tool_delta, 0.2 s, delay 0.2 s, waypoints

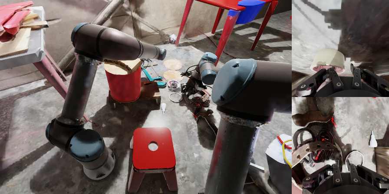R 274 707 675, -24 97 0, -97 -24 -2, 32. L -180 698 823, -64 67 -38, 50 0 -86, 56. Camera 733, 0 73 68, 100 0 0

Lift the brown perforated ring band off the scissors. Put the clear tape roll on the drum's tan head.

R501500501500500500468 L499499497500500500446
